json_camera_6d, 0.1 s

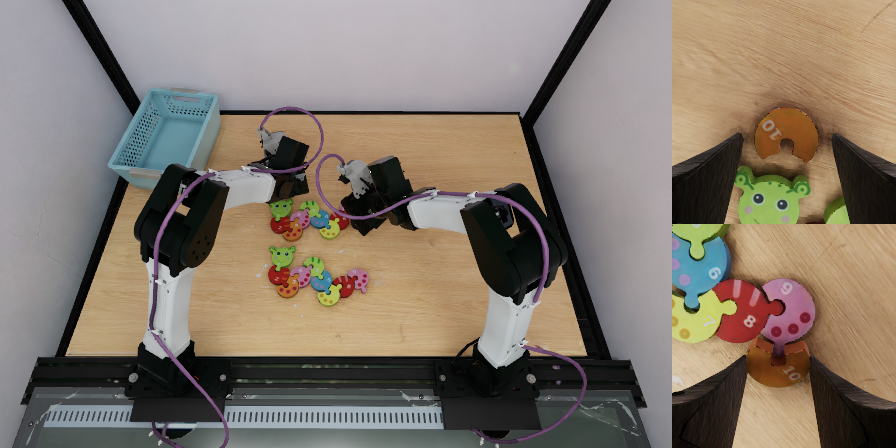R 60 -17 960, -49 -3 87, 68 -63 36, 49. L -141 -94 1013, -17 -24 96, 97 -22 12, 73. Camera 849, 0 -50 -86
{"right": {"position": [0.060, -0.017, 0.960], "rotation": [-0.538, -0.774, -0.333, 0.685, -0.632, 0.363], "gripper": 0.049}, "left": {"position": [-0.141, -0.094, 1.013], "rotation": [-0.179, -0.947, -0.268, 0.969, -0.217, 0.119], "gripper": 0.073}}

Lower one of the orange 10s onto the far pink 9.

{"right": {"position": [0.061, -0.015, 0.963], "rotation": [-0.539, -0.772, -0.338, 0.685, -0.635, 0.357], "gripper": 0.037}, "left": {"position": [-0.141, -0.094, 1.013], "rotation": [-0.179, -0.946, -0.268, 0.969, -0.217, 0.119], "gripper": 0.073}}
